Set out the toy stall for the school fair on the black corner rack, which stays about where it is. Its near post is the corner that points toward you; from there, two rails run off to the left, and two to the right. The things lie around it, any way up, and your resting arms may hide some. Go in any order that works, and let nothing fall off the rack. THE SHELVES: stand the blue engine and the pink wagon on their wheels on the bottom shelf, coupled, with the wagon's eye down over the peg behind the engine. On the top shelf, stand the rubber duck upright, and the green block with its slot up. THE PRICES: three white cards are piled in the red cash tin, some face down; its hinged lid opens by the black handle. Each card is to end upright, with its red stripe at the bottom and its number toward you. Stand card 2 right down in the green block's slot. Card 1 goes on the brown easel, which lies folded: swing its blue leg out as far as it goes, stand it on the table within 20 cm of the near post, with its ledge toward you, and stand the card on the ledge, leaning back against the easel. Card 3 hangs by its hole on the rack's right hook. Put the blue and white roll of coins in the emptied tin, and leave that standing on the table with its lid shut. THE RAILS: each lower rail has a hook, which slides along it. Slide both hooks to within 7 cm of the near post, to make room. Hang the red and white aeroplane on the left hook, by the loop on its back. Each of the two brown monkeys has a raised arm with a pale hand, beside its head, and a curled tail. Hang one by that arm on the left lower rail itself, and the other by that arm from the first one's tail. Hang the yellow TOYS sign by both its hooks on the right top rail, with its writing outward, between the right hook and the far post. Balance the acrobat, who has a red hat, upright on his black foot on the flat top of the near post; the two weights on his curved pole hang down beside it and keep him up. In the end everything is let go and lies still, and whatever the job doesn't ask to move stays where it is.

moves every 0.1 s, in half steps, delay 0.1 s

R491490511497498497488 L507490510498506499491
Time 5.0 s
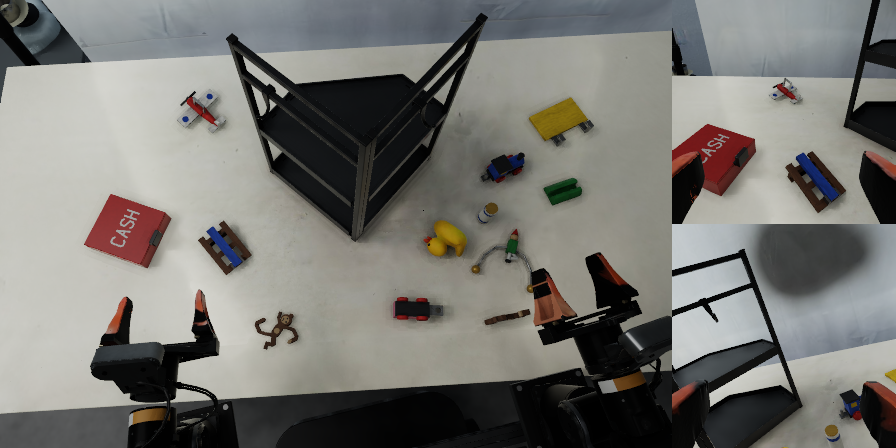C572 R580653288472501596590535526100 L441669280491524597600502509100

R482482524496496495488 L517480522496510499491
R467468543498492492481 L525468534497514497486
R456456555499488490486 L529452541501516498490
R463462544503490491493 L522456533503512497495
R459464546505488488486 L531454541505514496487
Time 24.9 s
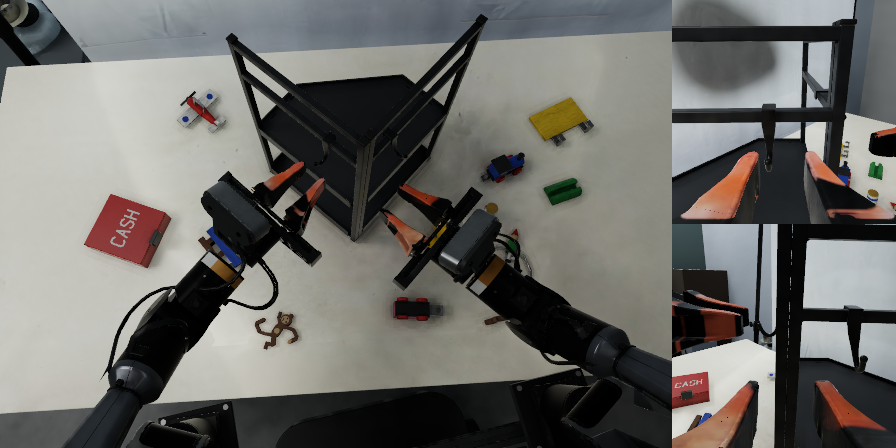C572 R521646308425503566566500575038 L496638314566501575575503434028

L495506506
L497506503
L499504502
L501504502
hold
R522518512497504497500 L480510498492490502500
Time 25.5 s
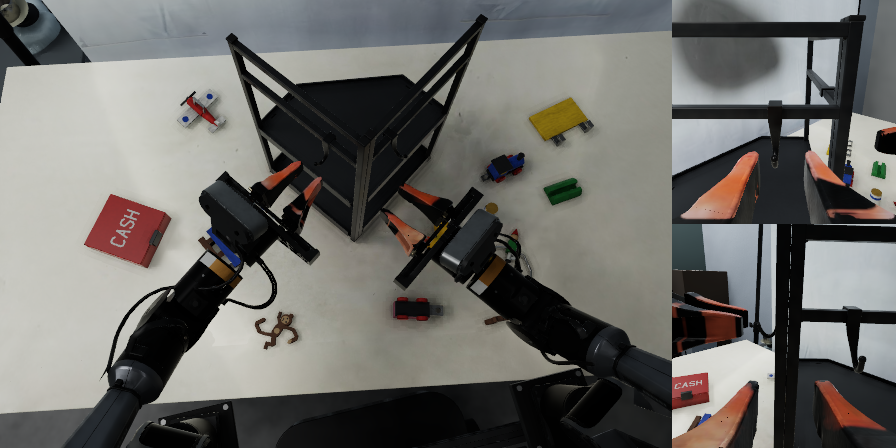C572 R521646308425502566566500575038 L495638315565501576576502435028

R544536522496508495500 L459516496484478503500
R544536520494508495500 L461514495484478503500
R546540520494508493510 L458510494486478502500
R551548522492510494510 L464508490486480502500
R560558526491512492505 L461508487486480502500
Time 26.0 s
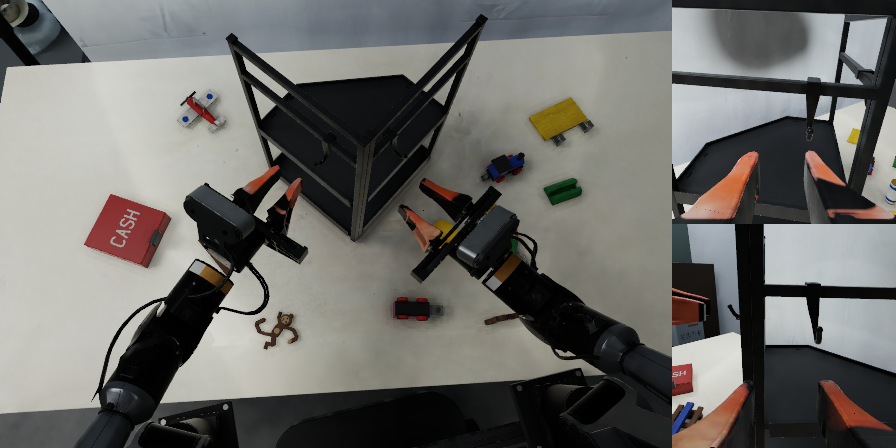C572 R531652312429506570571500571047 L486642315553511584585497447028

R546546520492508494500 L471506488490486503500
R548546519492508494506 L469506488490486503500
R552548520491508492506 L466508485489484503500
R563556523491510490500 L460508485486482502500
R547544517492508494500 L471506486489486503500
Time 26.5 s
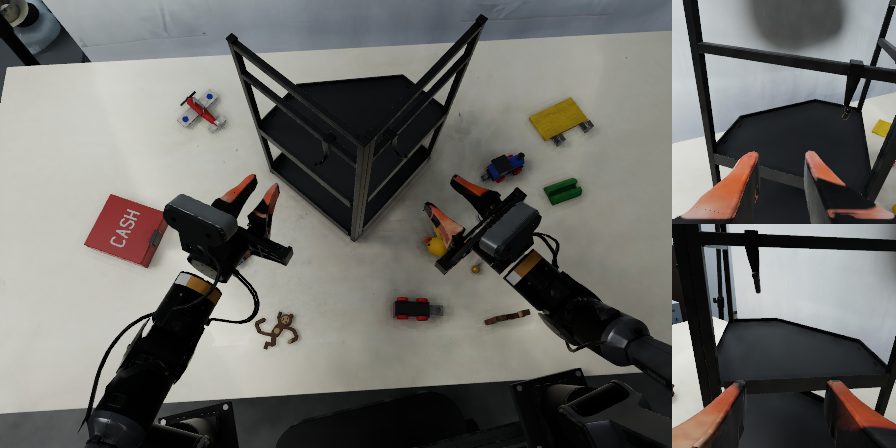C572 R543661317435513575576499565053 L478645313540521589592494460028

R546544515492508494507 L469506486489486503500
R553548517490510495507 L464504486487486504500
R565554520489512493500 L457502484486484502500
R548544515490508495500 L467496489490486501500
R550544514490506495507 L463492488490486501500
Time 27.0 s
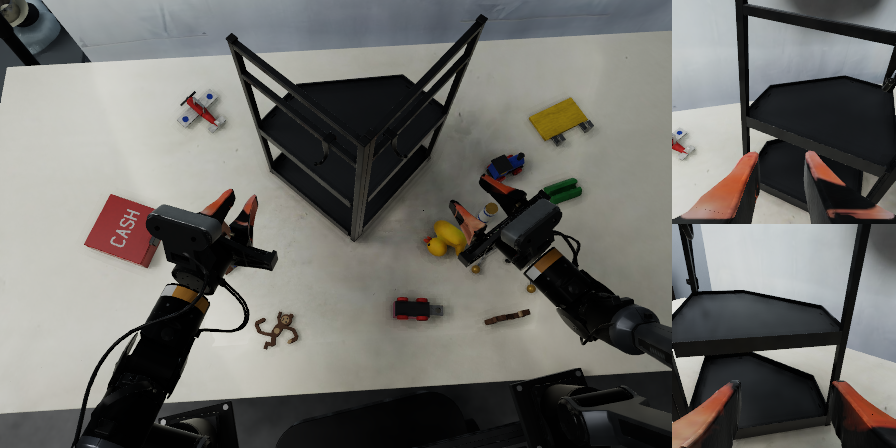C572 R555669321442519579581500559059 L470649311530533590596492471028

R557546514489508493507 L457492488490484503500
R567552515489510493500 L449492484488482502500
R549542510492508494500 L461492489490486501500
R551542510492506494506 L462492486490486501500
R558546512492508494506 L457492484488486502500
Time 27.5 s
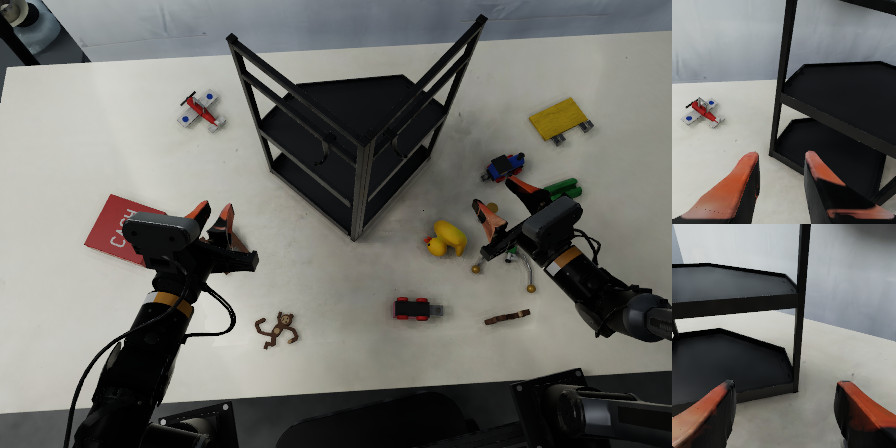C572 R567676324448525582585501553069 L462651308519543589598491484028

R569552515489508493500 L451492481486482502500
R552538512492506494500 L462490486490488503500
R554536513494506493506 L462490484489488503500
R560540513494506493506 L455490482487486504500
R571546514494508493500 L449492478485484505500
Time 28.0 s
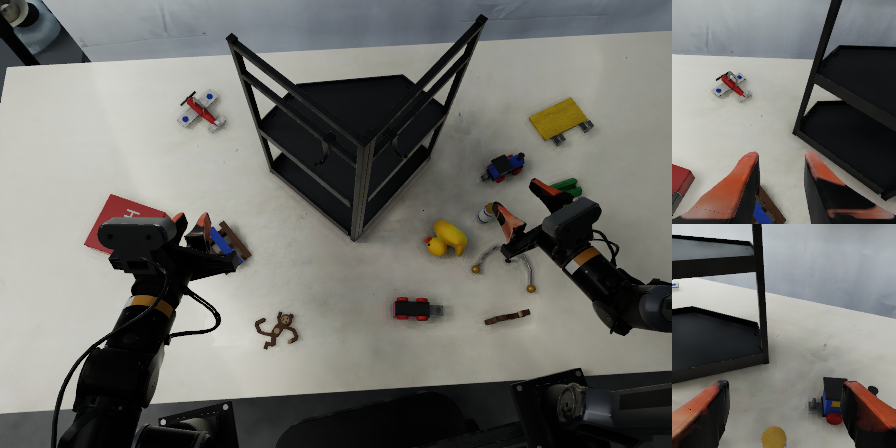C572 R580685325454532583588502548077 L452653304508553584599490497028

R553536511494506495500 L463490482490488503500
R553536509496504495506 L463490480490488503500
R561540509496506495506 L456490480489486503500
R574546509494506495500 L449490476484484503500
R555536509496504495500 L463490480489488503500
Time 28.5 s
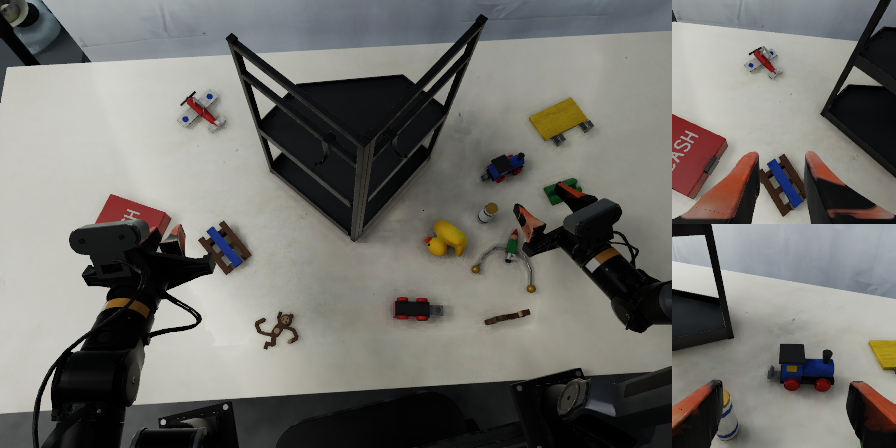C572 R593692327460536584591502542082 L443654300498563577599491509028

R554536507496504495505 L463492480487488504500
R560542505496506495505 L458494477484486503500
R570548504495508497500 L449494476482484503500
R555540502497506497500 L459494481487490504500
R546534501497504497505 L468496483489492503500
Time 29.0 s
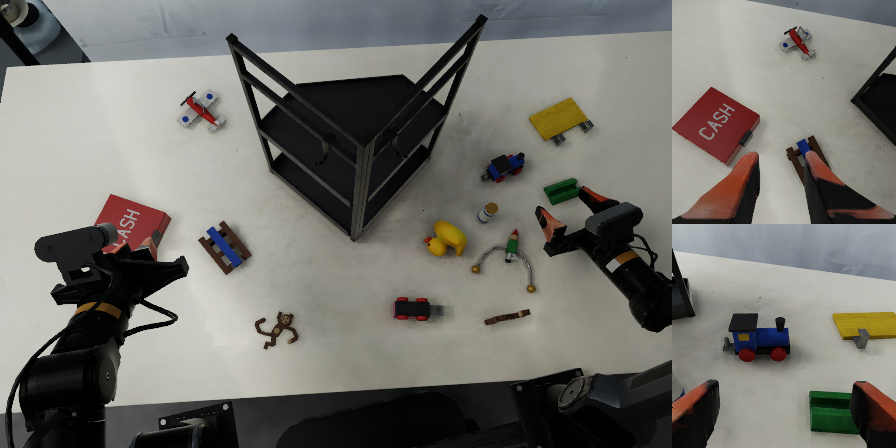C572 R606700328465539585593502537087 L434654295490571570598494521028

R540532501499502496505 L471498486490492503500
R538530501 L473496487490492501500
R534526500498502499500 L476496488490494503500
R525522501 L481494491492496502500
R521518500 L484494494494498502500
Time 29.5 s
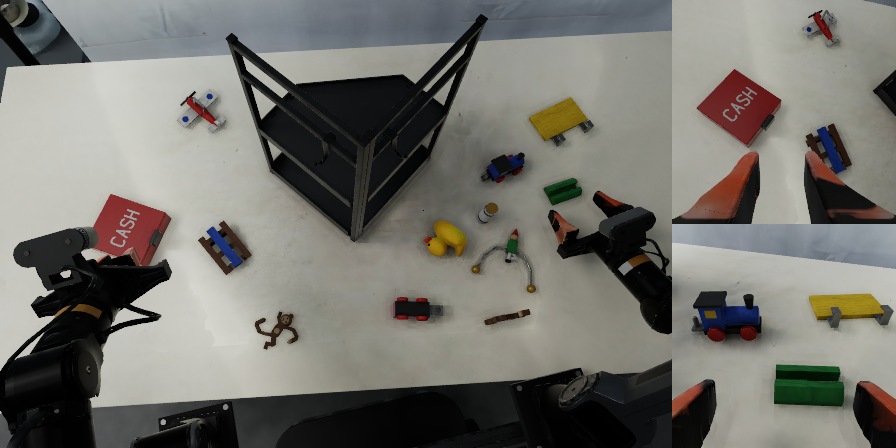C572 R613704328467539586594501535092 L429655291486576563596495527028

R516518499 L484494496496498501500
R516518499498502499500 L487494498496498501500
R516518499 L487494498
R516520499 L487494498497498503500
R515516500 L489494499
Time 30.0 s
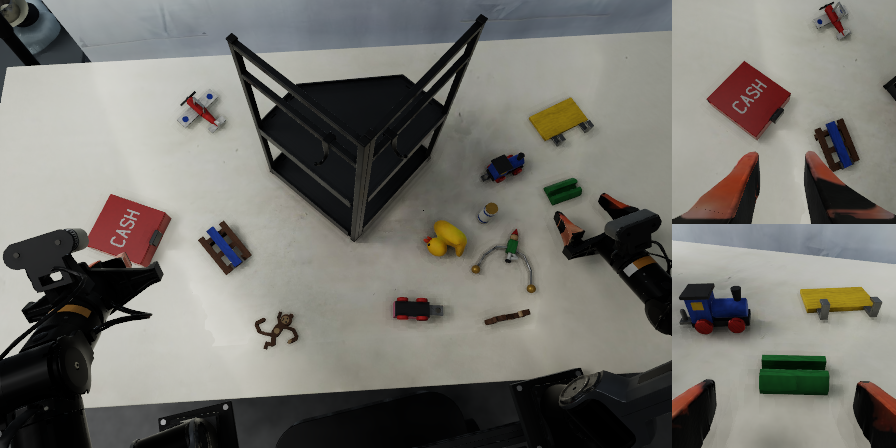C572 R616706328468539586594501534092 L427655290485578561596496529028

R506514500 L494492502
R502510501 L494492502
R500510500 L494492502
R500510500 L495492504
R500510500 L495492504
R502508501 L495494504
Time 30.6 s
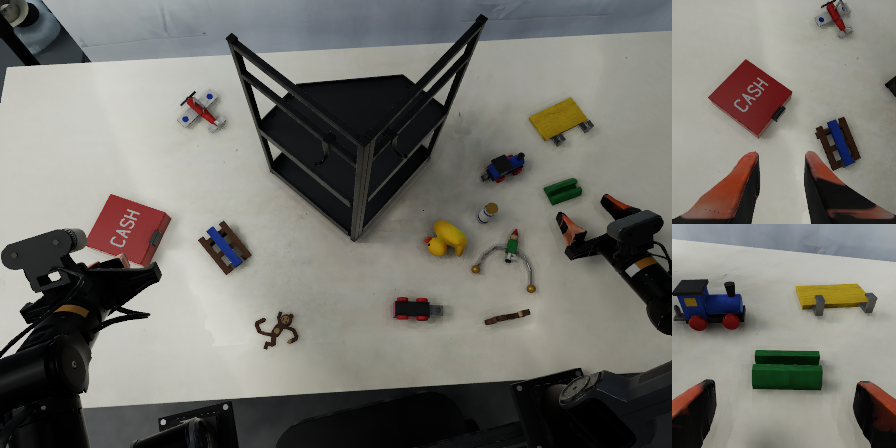C572 R617707328468539586594501534092 L426654290485578560596496529028

R500506500 L496496501
R500504500
hold
hold
hold
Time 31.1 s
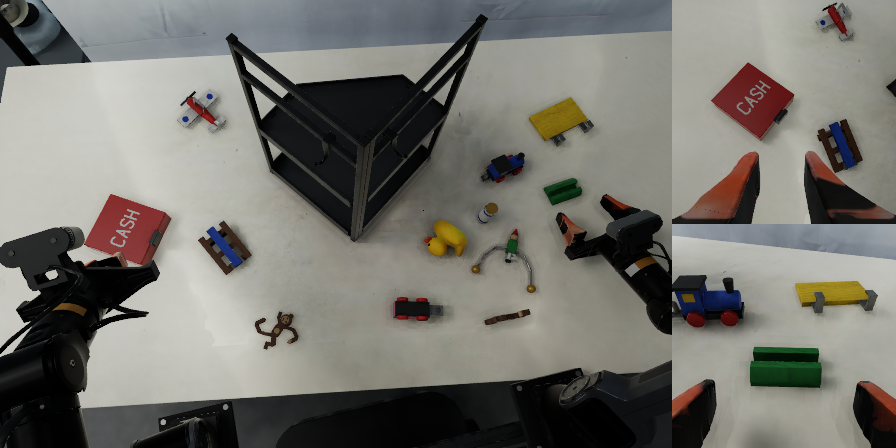C572 R617707328469540586594501534092 L426654290484578561596497529028

hold
R493510517
R487518533502500499500
R488516531
R493512531
R495506533
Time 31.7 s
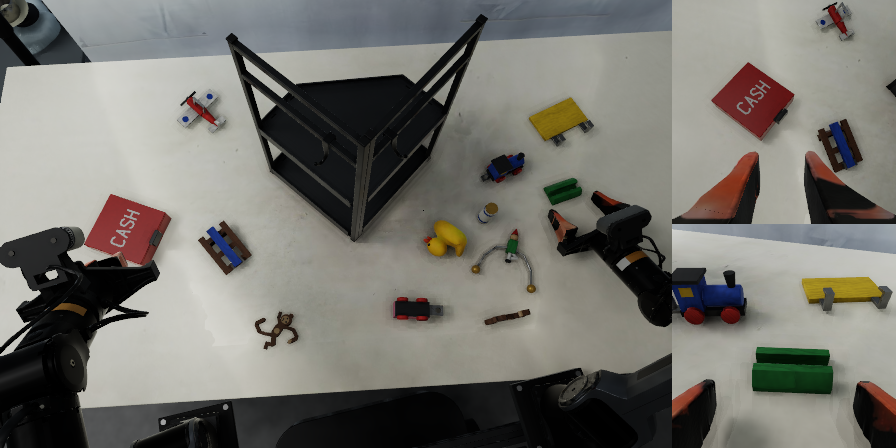C572 R615711331467541585593501536092 L426654290484578560596497529028

R495504533
R496504528
R498502520
R499500519
R499500519
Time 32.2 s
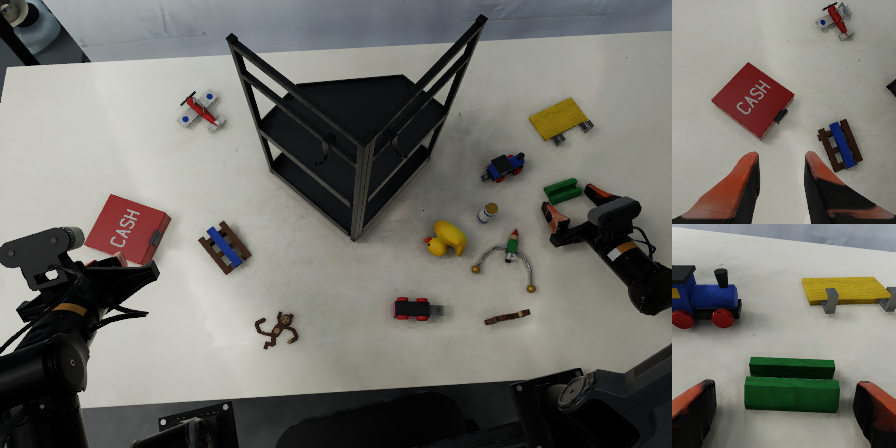C572 R613713336468541585593500535092 L426654290484578560596497529028

R498500521
R498500520
R498500515
R501498510
R502496508
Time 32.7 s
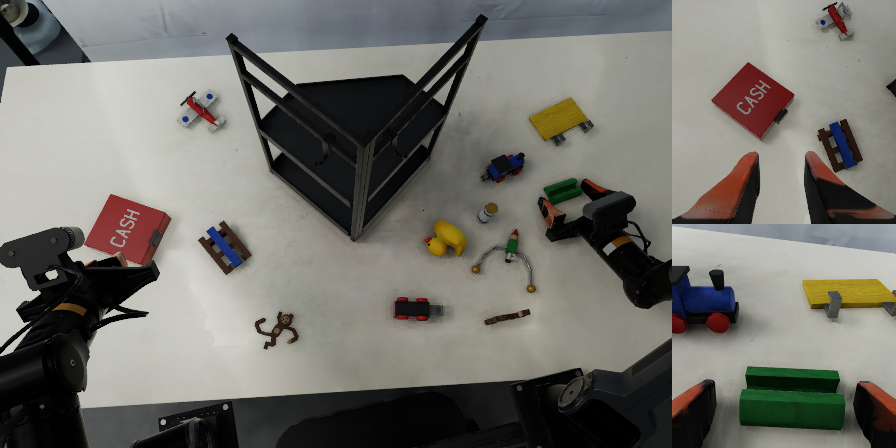C572 R612714338468541585593500536092 L426654290484578560596497529028

R504496505
R504496505
R504496505
R503496503
R501496504
R501496502
